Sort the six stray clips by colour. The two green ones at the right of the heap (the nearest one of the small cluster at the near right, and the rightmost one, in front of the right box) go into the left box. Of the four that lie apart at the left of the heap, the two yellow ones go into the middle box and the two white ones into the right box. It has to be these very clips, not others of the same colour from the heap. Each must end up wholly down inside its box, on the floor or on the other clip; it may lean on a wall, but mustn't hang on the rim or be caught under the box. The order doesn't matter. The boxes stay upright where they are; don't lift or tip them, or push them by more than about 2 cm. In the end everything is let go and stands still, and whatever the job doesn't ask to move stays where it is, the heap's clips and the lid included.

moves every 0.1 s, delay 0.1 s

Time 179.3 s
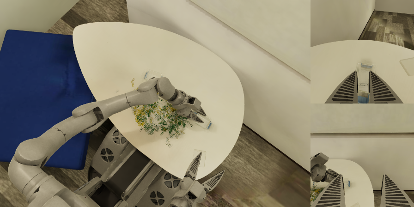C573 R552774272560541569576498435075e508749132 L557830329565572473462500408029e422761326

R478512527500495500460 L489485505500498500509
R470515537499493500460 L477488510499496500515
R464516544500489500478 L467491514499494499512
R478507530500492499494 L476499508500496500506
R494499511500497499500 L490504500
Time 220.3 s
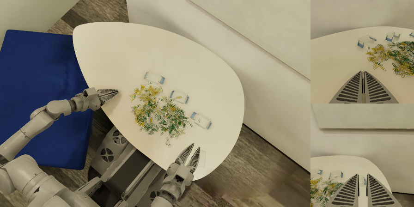C573 R539781288551542575583498445020e525743144 L455837366577551538544499410003e330769278

L546491486499511502500
L548490486500511502500
L547489487500511502500
L546488488500510503500
L543488490500510503500
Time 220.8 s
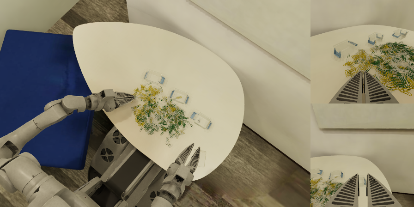C573 R539781288551542575583498445020e525743144 L475835358580556523529499404003e337770292

L541488492501509502500
L538490493501508501500e526506527
L536491493500508501500
L534491495501508502500
L533490497501507502500
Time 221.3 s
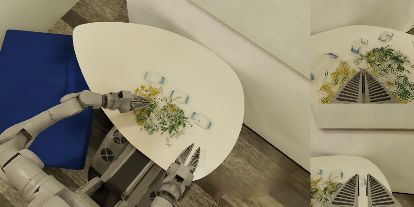C573 R539781288551542575583498445020e525743144 L493832350580559510513498401003e350772306

L532491497501507502500
L532491497501507502500
L532491497502507502500
L532490497502506501500
L532490496501506501500
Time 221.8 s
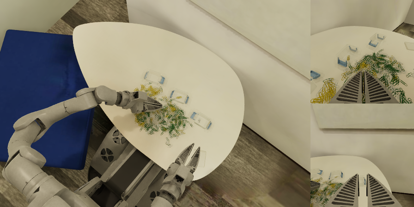C573 R539781288551542575583498445020e525743144 L508830345578562500501499400003e364771318

L532491495501507502500
L532491496501507502500
L532490497501506501500
L532490496501506501500
L532491495501507501500
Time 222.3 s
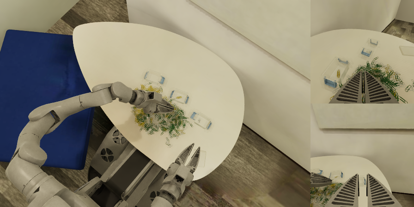C573 R539781288551542575583498445020e525743144 L523829339575565491489499401003e380768326

L532490495501507501500
L533490495502506501500
L533490494502506501500
L532491493501507501500
L532491494501507501500
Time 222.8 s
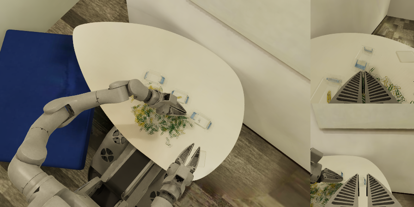C573 R539781288551542575583498445020e525743144 L538827334570569481476498403003e398762331

L532492495502507501500
L531493494502506501500
L529494494502506501500e535488499
L526496494501506501500
L525498492501506501500
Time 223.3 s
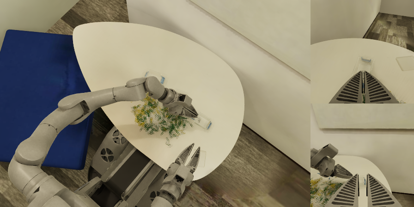C573 R539781288551542575583498445020e525743144 L550826330567571476467499406003e412757332

L520499495501504501500
L516498496501503500500
L510500498
L507500499501502500500
L503500499
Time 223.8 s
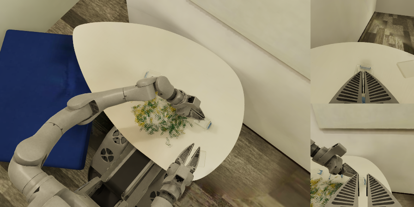C573 R539781288551542575583498445020e525743144 L557827328565571473463499407003e421753331

hold
hold
hold
L501505501
L501511500
L500515500
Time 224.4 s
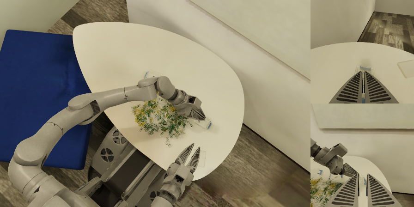C573 R539781288551542575583498445020e525743144 L557828328565571473462500408003e422753331

L499518500
Re496511499 L499515501
Re495514498 L499510500
R502493502 L500506500500500501510
L500504501500500501510
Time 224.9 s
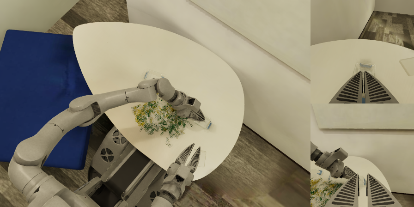C573 R540781288551541575583498444020e524746143 L557833328564572473462499407010e423754330

R498502500 L500501501501500500506
R498502500
R498502500
L499502502
L499498501
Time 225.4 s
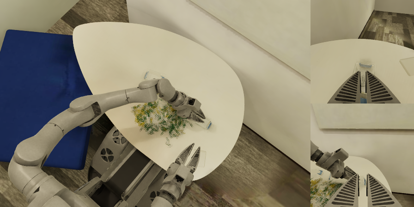C573 R539781288551541575583498445020e524747143 L557833328565571473462500408013e423754330

L499495501
L498487502
Re493515499 L496480503500499499500
Re491520498 L488478506499497499536
R504492503 L481482508499496499536
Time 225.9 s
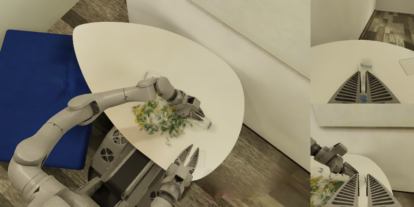C573 R539782288551542575583498445020e522750143 L555827330565571475464500407030e418754331

R501499500 L470491513499494499518
Re490518499 L462495515499493499500
R499502500e487524500 L452500518499492499500
R499497502 L447500521499491499500
R498501502501495500500 L441502522499490500500
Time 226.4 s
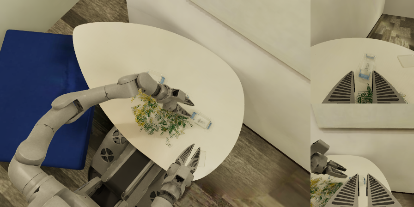C573 R539780289550540577584498446020e516755140 L534821342571569485479501402047e394761332

R495508501500491502500 L438502522499489500500e442518484
R494528496496486503500 L437503522499489499500e442517479
R491534498496481502500 L437507518499490500500
R489546496494475503500 L437506518499490500500
R487548497494471503500 L438504519499490499500
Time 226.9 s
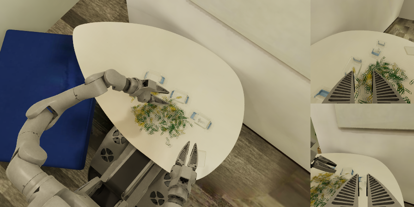C573 R533789292519543588598498480020e511754136 L504818358575566500499501400047e367765323

R488550498493468502500 L438505518498490499500
R488547500494467501500 L439505517498490500500
R491539502495471500500 L440504517499490500500
R497530504497477499500 L441503517499490499500
R500520504498484499500e525500525 L441504516499490499500
